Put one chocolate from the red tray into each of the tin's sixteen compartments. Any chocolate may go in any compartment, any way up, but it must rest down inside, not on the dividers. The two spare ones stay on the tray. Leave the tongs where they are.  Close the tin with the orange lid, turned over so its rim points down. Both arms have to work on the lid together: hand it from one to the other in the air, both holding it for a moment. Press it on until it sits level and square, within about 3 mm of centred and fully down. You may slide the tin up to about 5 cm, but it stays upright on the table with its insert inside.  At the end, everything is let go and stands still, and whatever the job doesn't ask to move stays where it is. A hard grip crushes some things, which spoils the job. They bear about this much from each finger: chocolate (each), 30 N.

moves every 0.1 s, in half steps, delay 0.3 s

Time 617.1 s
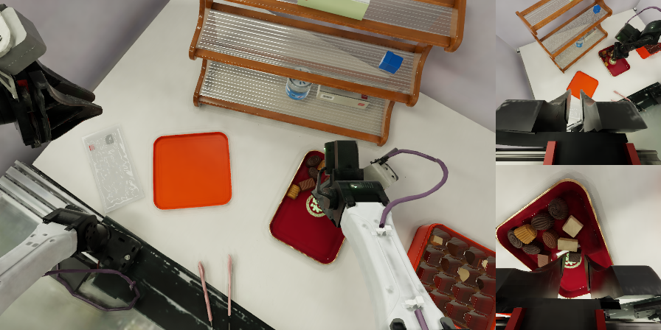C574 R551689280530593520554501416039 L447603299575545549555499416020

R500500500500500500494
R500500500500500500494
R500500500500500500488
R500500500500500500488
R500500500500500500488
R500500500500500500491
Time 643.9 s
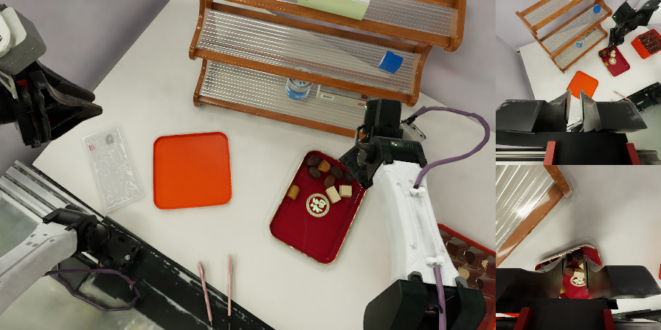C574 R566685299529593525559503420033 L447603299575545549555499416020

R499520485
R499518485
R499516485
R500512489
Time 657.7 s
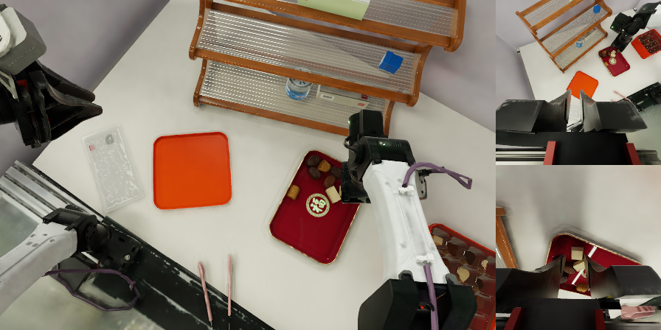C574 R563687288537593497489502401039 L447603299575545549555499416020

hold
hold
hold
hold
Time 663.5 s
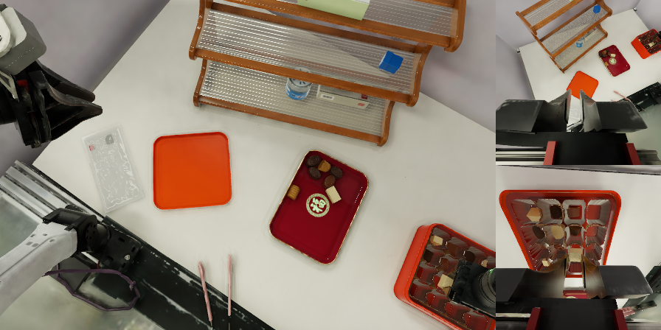C574 R608677235533593483449502414026 L447603299575545549555499416020

R500510500
R500510500
R500510500
R500510500
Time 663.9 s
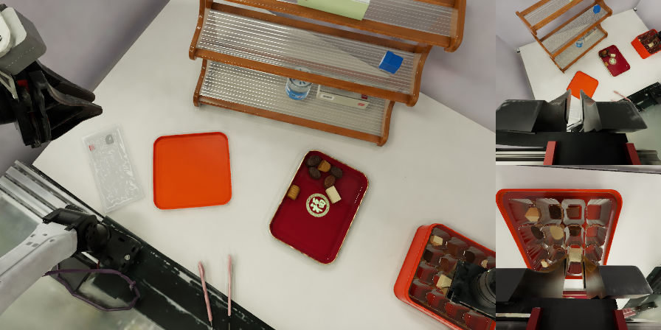C574 R607678235533593483449502414026 L447603299575545549555499416020

R500510500
R500510500
R500506500
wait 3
R502496499499500498514
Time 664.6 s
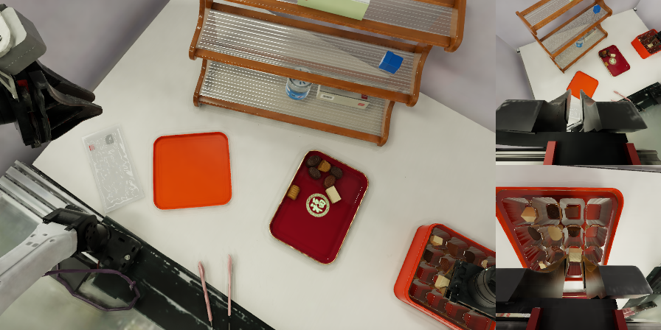C574 R607679235532593482449500414026 L447603299575545549555499416020

R502496499499502498505
R502484499
R502474499499502498495
R501450502
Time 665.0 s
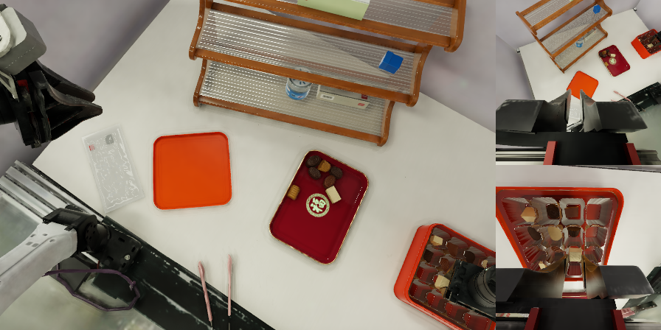C574 R607679235532593482449500414031 L447603299575545549555499416020

R502428506
R489420517500484500500
R475424525497466503500
R453442533492444507500
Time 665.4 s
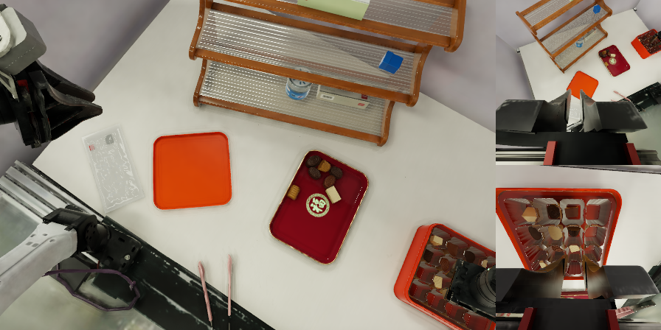C574 R608677235531593481449500414031 L447603299575545549555499416020

R444456543491430510500
R440468549492424512500
R438474552492422514500
R440478555492422514500
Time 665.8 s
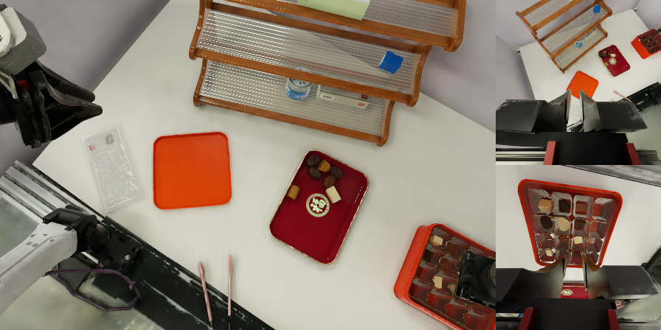C574 R606670239533593484462498408031 L447603299575545549555499416020

R439484558493420516500
R437492559491420516500
R436498557490420519500
R436498557489420517500
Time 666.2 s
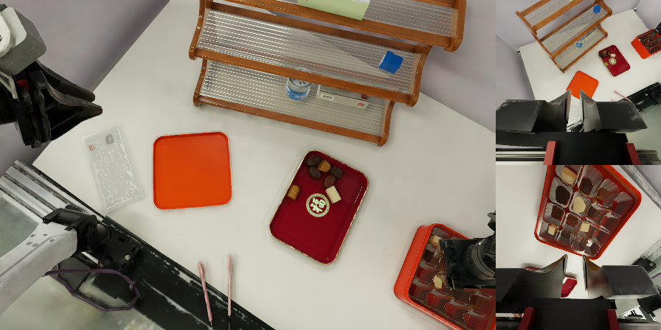C574 R598667246534594491497492400031 L447603299575545549555499416020

R437496559490420519500
R434494557490418519500
R434494557490418519500
R431496554490418519500
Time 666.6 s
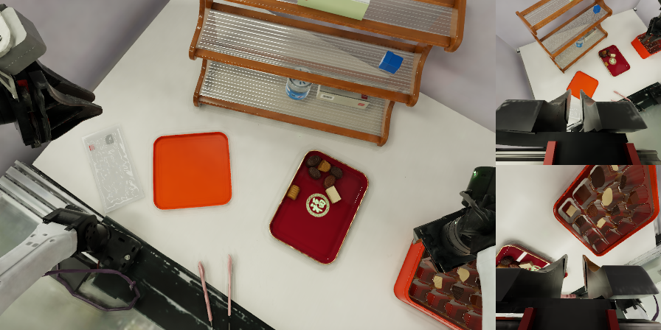C574 R590667254530595497534486407031 L447603299575545549555499416020

R430496553490418519500
R430498553490420519500
R430498553490420519500
R430498553490420519500
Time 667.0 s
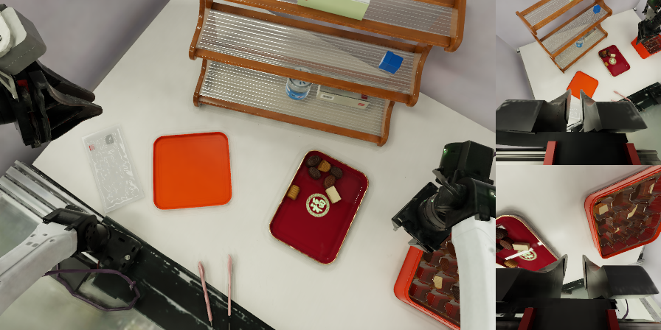C574 R582667263524597501566485427031 L447603299575545549555499416020

R429498549490418519500
R426498548488418520500
R426498546488418520500
R426500546488418520500
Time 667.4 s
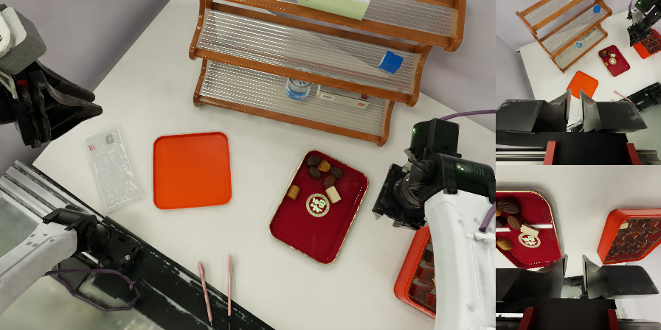C574 R574668271517598504589486456031 L447603299575545549555499416020

R427502543488418520500
R429506538486418520500
R428512536486418520500
R436526529488430518500
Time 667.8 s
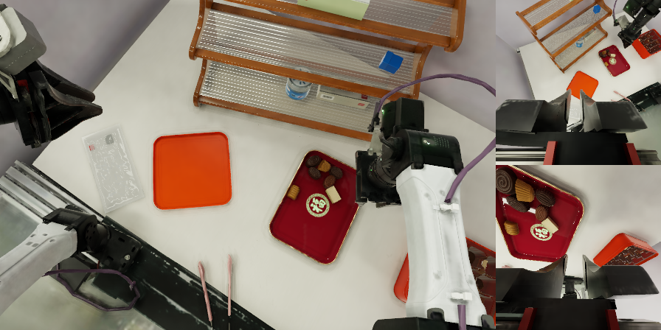C574 R565669280511599504599490492031 L447603299575545549555499416020

R441540520488442518500
R457546510491462514500
R469546508496476512500
R478528504500488511500
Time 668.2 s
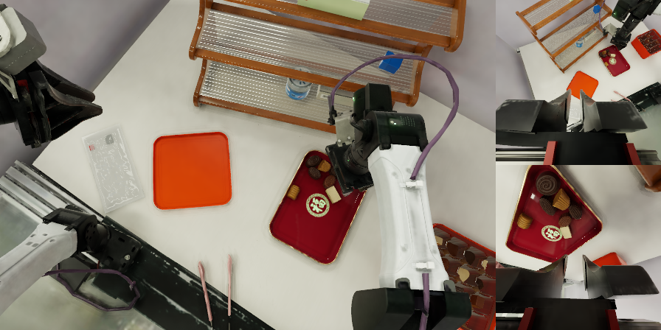C574 R558673287505600501596495528031 L447603299575545549555499416020

R480516503502492510500
R478504504502494510500
R480502503502494510500
R479502502502496510500
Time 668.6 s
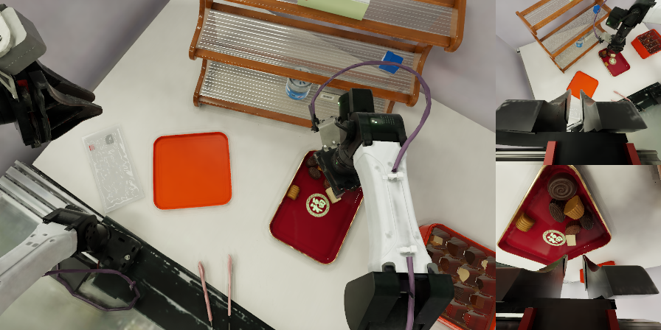C574 R555679287504600496592498538031 L447603299575545549555499416020

R479502502502496510500
R481500501501496508500
R485498499500498506500
R489496500
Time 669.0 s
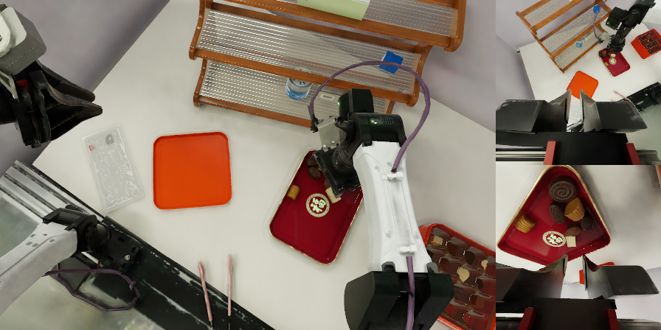C574 R555679288503600497592499539031 L447603299575545549555499416020

R495496498
R499496498
R504496499
R504494499
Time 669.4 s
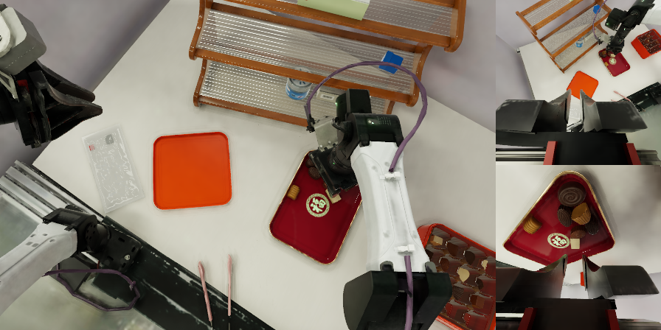C574 R553680288499600497591502540031 L447603299575545549555499416020

R503494501
R503494501
R503494501
R503494501
R503496501
R503496501
R502506510506500498505
R503518518508500499505
R504528516506498500505
R502532510
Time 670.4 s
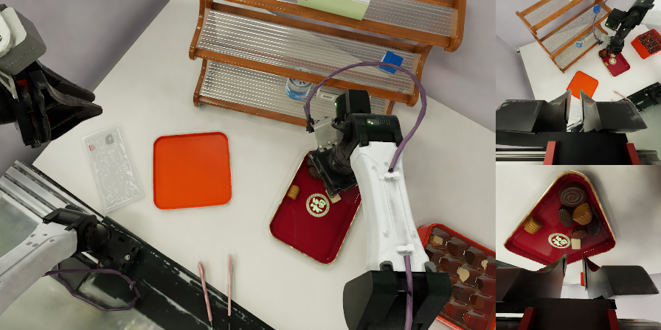C574 R552680288499600497591502540031 L447603299575545549555499416020

R502532506
R501530504
R502524506502500499500
R502522506
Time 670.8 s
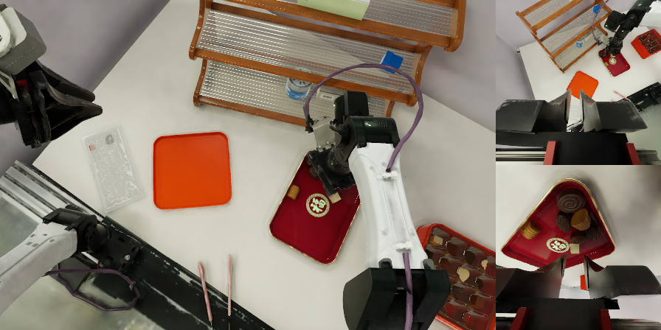C574 R552684289499600499591501540036 L447603299575545549555499416020

R501522502
R501524497497500499500
R501520497
R501516497
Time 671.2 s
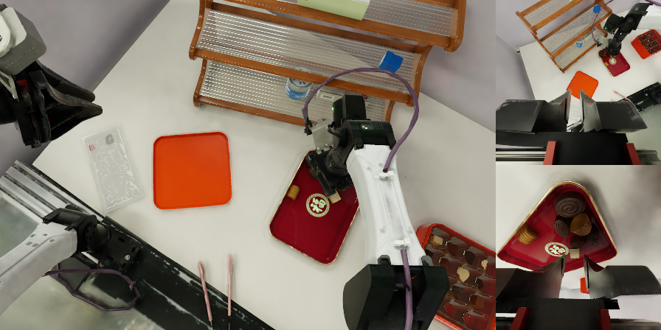C574 R552687289499600499591501540036 L447603299575545549555499416020

R501516497
R500516496
R502510499
R502510499
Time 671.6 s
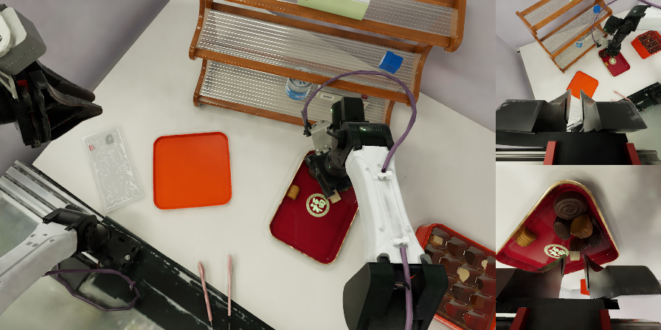C574 R552688289499600499591501540036 L447603299575545549555499416020

R502508499
R502508499
R501508497
R501506497
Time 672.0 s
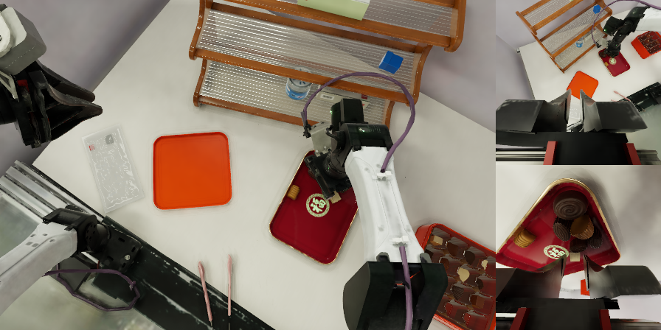C574 R552689289499600499591501540036 L447603299575545549555499416020

R501506497
hold
hold
hold
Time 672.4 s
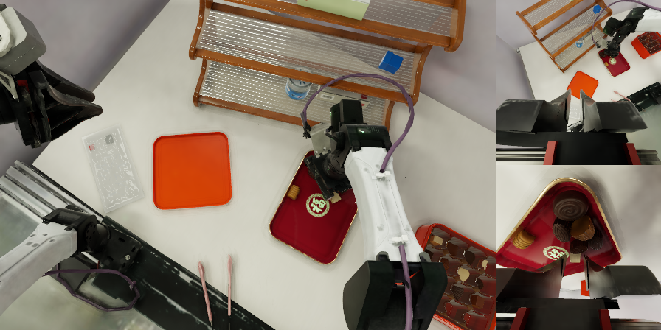C574 R552690288499600498591502540036 L447603299575545549555499416020

R500500500498500501494
R500500500498500501494
R500500500498500501488
R501500502498500501488
R501500504500500500488
R501500504500500500489
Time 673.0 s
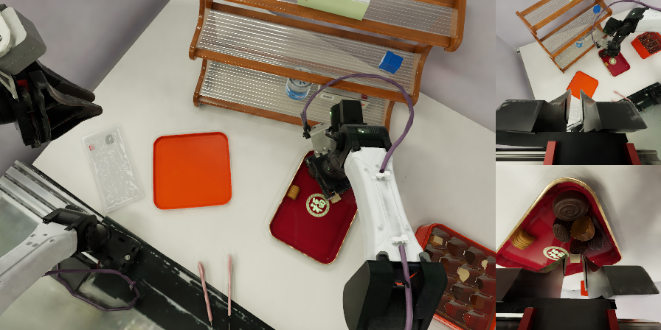C574 R552690288499600498591502540030 L447603299575545549555499416020

R501502502500500500491
R501502502498500501494
R500504500498500501494
R502480499497500499504
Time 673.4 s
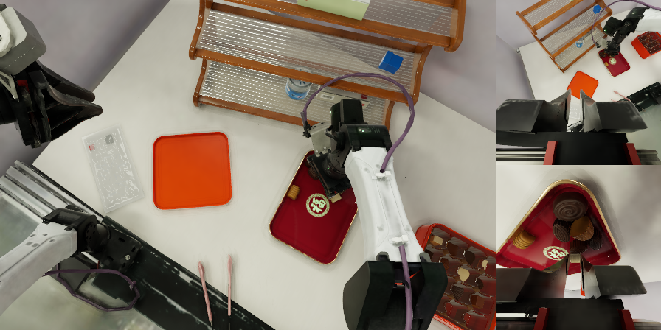C574 R552689289499600499591501540021 L447603299575545549555499416020

R500458496
R503418497513510499500
R504392494525522499500
R523380470540534499500
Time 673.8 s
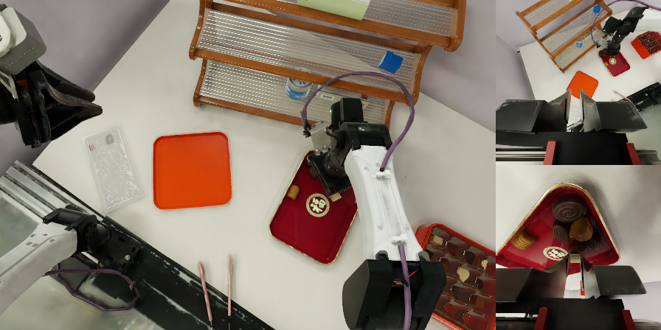C574 R552688289499600499591501540021 L447603299575545549555499416020

R541366456555546498500
R570384443566552498500
R595412446572556498500
R606446446571558496500
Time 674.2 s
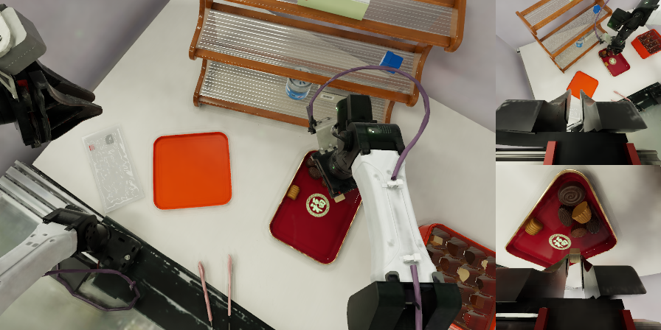C574 R552678285499600505594499535020 L447603299575545549555499416020

R604462447569556497500
R600466453573554495500
R600460455575552495500
R602460454577550494500
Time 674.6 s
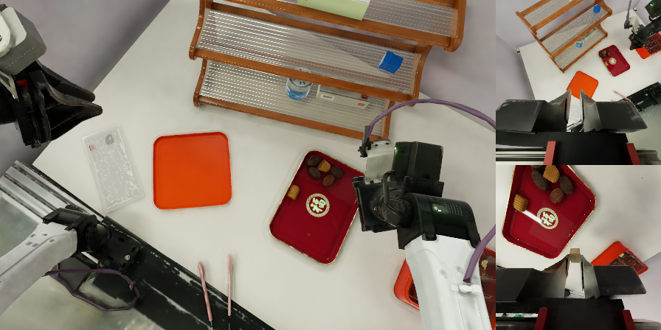C574 R565665270505595530599492509021 L447603299575545549555499416020

R600460453577548494500
R599468451577546494500
R596474450577544494500
R586488461568536493500
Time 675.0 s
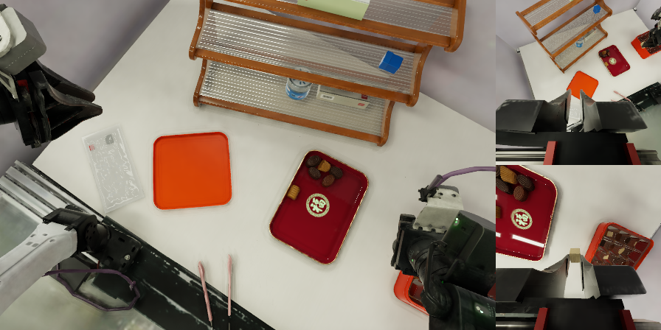C574 R580663255519583552597491479021 L447603299575545549555499416020

R575502471559526492500
R546512497544512492500
R527518513533502491500
R514500525525496493500
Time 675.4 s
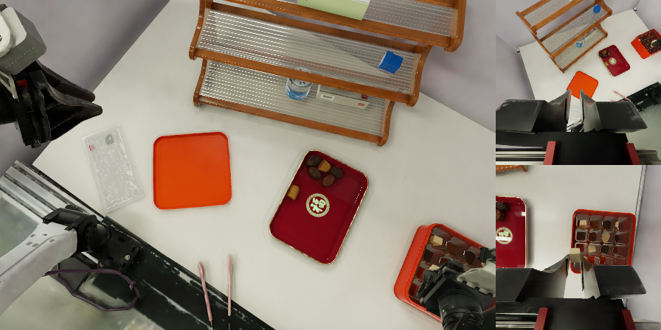C574 R594664241536567565588498453021 L447603299575545549555499416020

R508490527521496492500
R506484521517498494500
R504484516515498494500
R502488512513500495500
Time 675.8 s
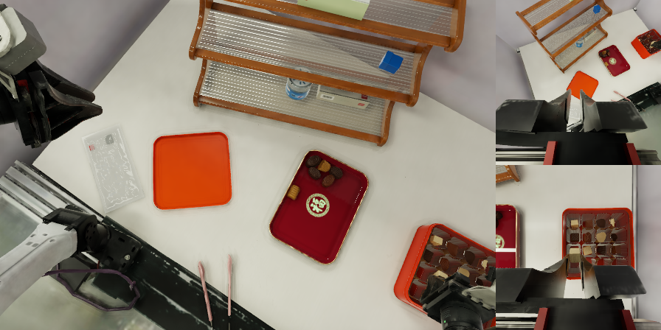C574 R598669240539561569586502449021 L447603299575545549555499416020

R502490510514498497500
R502492510511500496500
R503490507509500496500
R507488506507500495500
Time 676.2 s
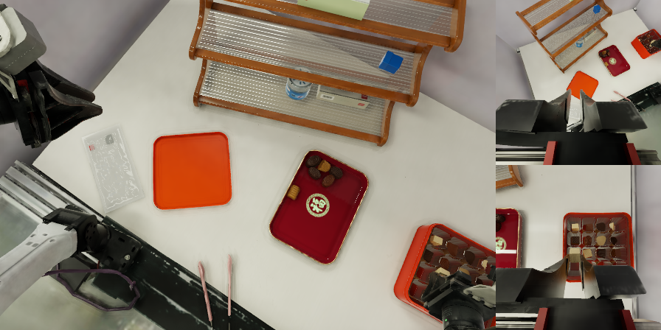C574 R599669241539558571587503450021 L447603299575545549555499416020

R505488502
R502494499
hold
R499504496
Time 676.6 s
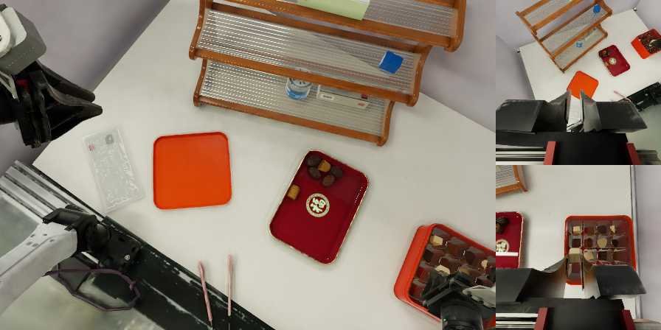C574 R599668242539555574587504451021 L447603299575545549555499416020

R499506496
R499506496
R499506496
R499506498
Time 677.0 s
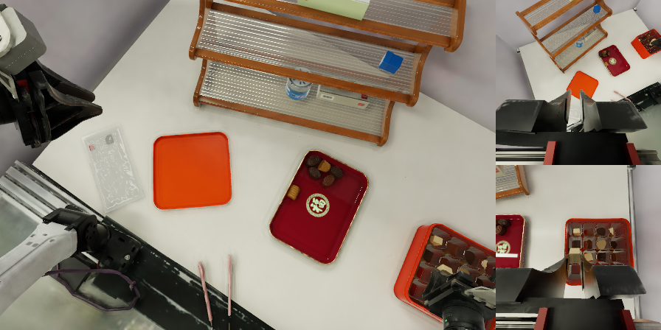C574 R599667242540554574587504451021 L447603299575545549555499416020

R499504498
R501504497
R499504498
R499504498
R499504498
hold
R508504505503502497500
R516504513507502491500
R514518514508502493500
R511526513506502493500
R508524510504502494500
R507520508504502494500
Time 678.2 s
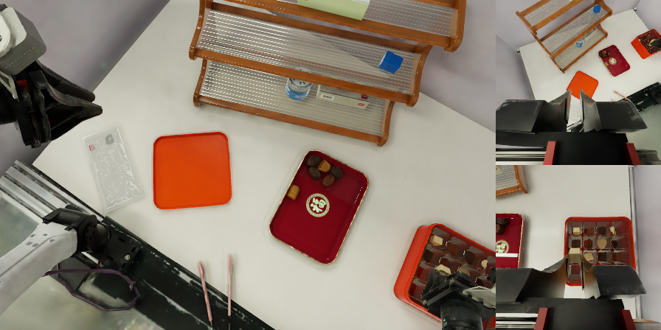C574 R599669242540554574587504451021 L447603299575545549555499416020

R507514508505502496500
R505514507503502497500
R504512505
R501510504502500499500
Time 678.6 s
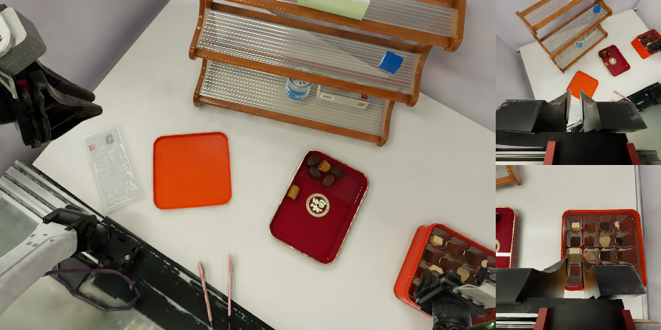C574 R599675242540555573587504450021 L447603299575545549555499416020

R504502505
R503496507
R504492509
R504492509
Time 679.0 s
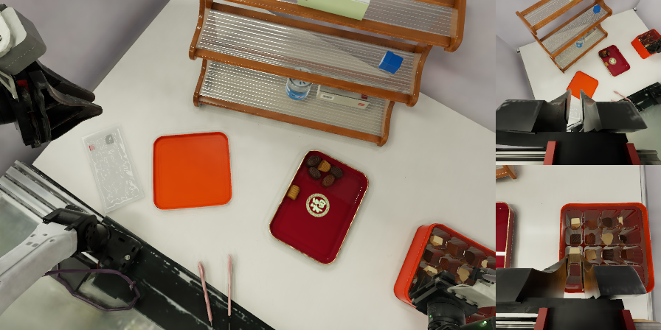C574 R598679241539556573587504450021 L447603299575545549555499416020

R504492509
R504490509
R503492507
R502494506
R503496503
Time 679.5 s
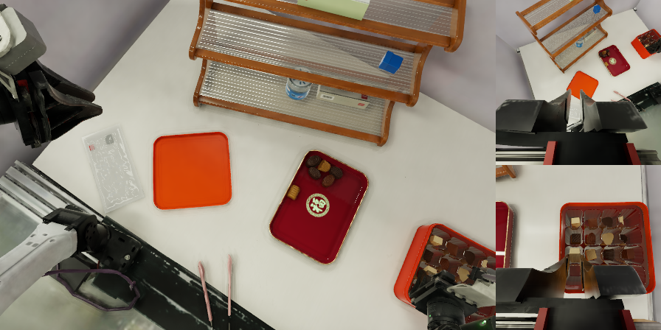C574 R599679241539556573587504450021 L447603299575545549555499416020

hold
hold
hold
hold
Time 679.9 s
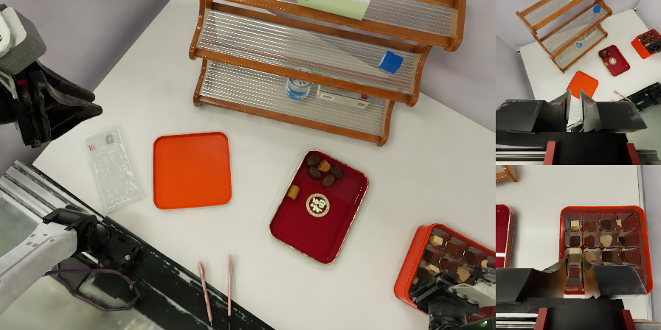C574 R599678242540555573587504450021 L447603299575545549555499416020

R500498500500502500514
R500498500500500500506
R502486499
R506476498499500498495
R504452499
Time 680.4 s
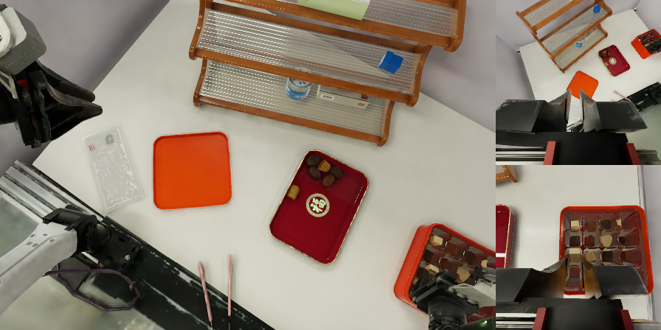C574 R599678242540555573586504450026 L447603299575545549555499416020

R501428504
R476414537491502504500
R447420563481506512500
R409456593468510523500
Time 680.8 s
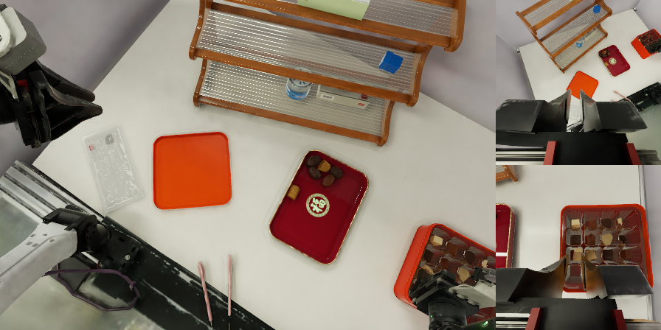C574 R599676242540555573586504450026 L447603299575545549555499416020

R394494597458518529500
R395528588448526533500
R399536582445532530500
R403526582448534526500
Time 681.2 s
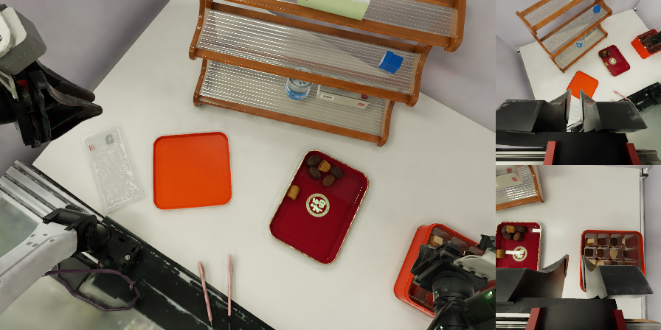C574 R590661257535558574589505454026 L447603299575545549555499416020

R404518584451532523500
R401520583450530521500
R399528577448528522500
R417548551453524518500
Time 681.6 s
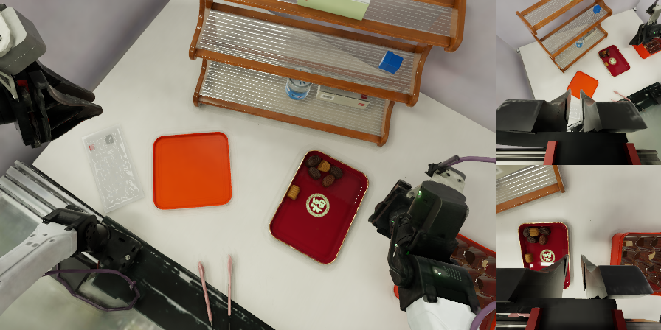C574 R572665277528577557585507448026 L447603299575545549555499416020

R433566526458520514500
R465570486466516507500
R486558475475512503500
R497530475487508499500
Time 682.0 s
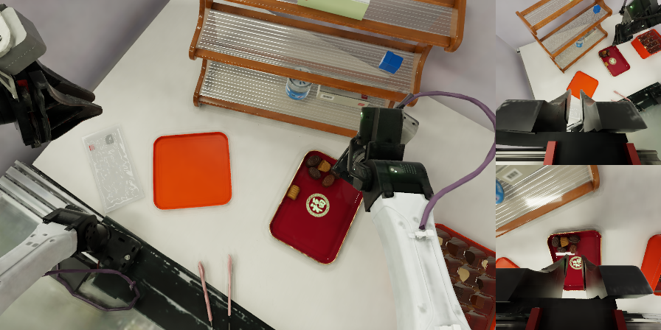C574 R556670297522589541580508440026 L447603299575545549555499416020

R499508481492504497500
R499504481492502497500
R501504480492500497500
R501504480492500497500
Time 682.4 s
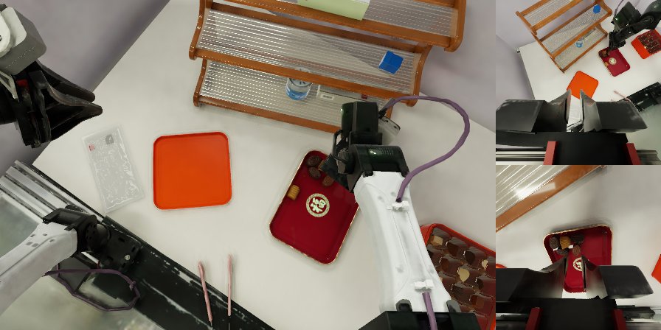C574 R553678297521593531576505435026 L447603299575545549555499416020

R501504480492500497500
R501504480492500497500
R500502483492500497500
R501500487494500496500
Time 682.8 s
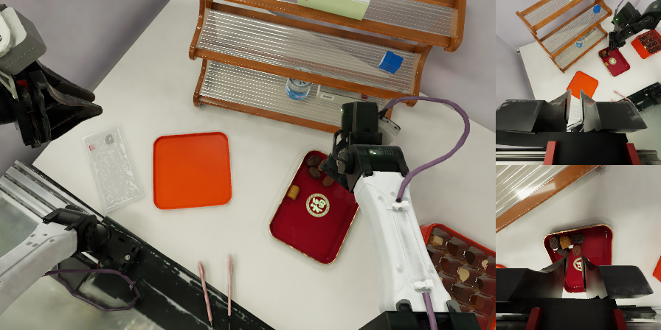C574 R553679297521593531576505435026 L447603299575545549555499416020

R501498491
R501498497
hold
hold
